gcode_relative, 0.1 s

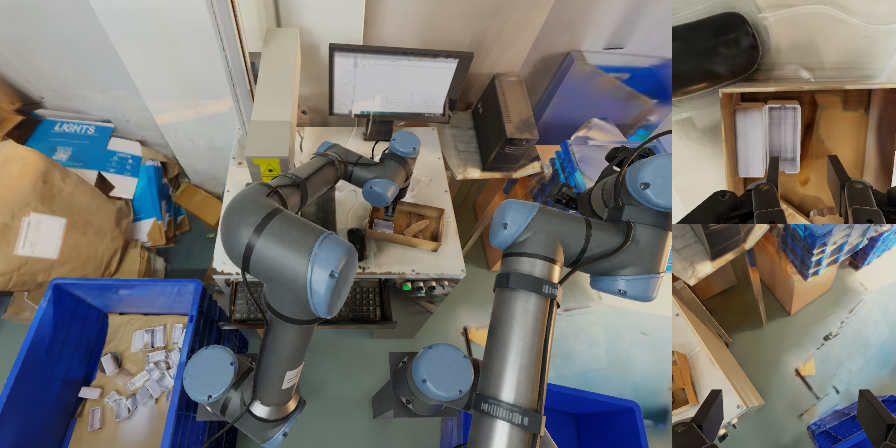R 269 -519 416, 39 -28 -88, -60 -80 -1, 88. L 488 -191 84, 0 0 -100, 98 -21 0, 34. Camera -129 -2 1048, 51 -2 -86, -1 -100 2

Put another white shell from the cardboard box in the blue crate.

T1 G91 G1 X0.0 Y0.0 Z0.0 A0.0 B0.0 C0.0 S87.6
T2 G91 G1 X0.3 Y0.5 Z-0.3 A0.0 B0.0 C0.0 S34.6
